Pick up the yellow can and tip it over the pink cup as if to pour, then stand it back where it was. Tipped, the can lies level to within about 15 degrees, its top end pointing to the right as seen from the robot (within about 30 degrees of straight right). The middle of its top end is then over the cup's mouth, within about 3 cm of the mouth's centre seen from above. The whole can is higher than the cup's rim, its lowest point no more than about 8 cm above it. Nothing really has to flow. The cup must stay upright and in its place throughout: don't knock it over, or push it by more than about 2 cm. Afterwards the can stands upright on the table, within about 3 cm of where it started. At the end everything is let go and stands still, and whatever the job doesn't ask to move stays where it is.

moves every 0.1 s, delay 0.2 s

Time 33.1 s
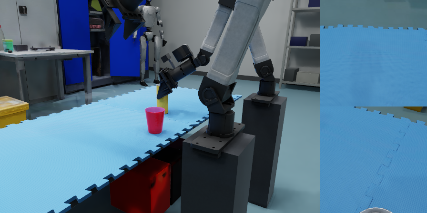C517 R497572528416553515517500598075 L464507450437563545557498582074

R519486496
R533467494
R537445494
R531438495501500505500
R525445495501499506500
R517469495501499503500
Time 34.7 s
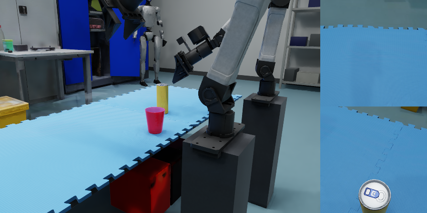C517 R514554526417554515518500598075 L464507450437563545557498582074

hold
hold
hold
hold
hold
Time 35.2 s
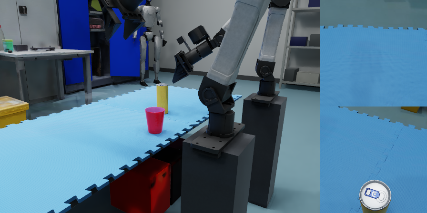C517 R514554525417554515518500598075 L464507450437563545557498582074

hold
hold
hold
hold
hold
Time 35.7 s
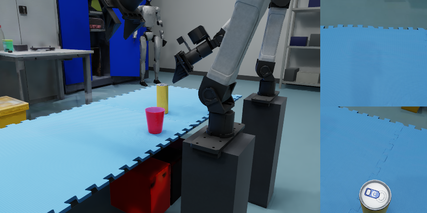C517 R514554525417554515518500598075 L464507450437563545557498582074

hold
hold
hold
hold
hold
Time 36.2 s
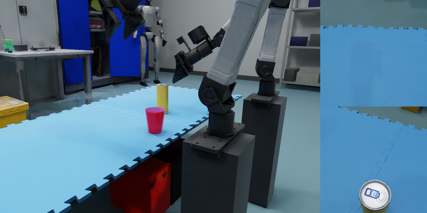C517 R514554525417554515518500598075 L464507450437563545557498582074

done
